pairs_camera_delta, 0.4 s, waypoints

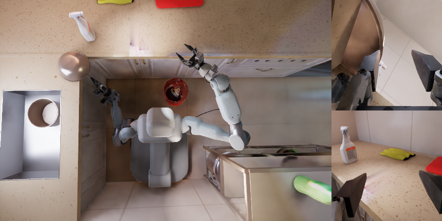R 90 -354 980, -73 -67 11, 68 -73 9, 71. L -501 -217 1177, -21 -41 -89, 80 45 -40, 41. Camera 1942, 4 -8 -100

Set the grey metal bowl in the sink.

R: rotation rx=+0.0 ry=+0.0 rz=+0.0 grip=-1 | L: position x=-21 y=-18 z=+2 rotation rx=+8.2 ry=+3.4 rz=-2.6 grip=+1
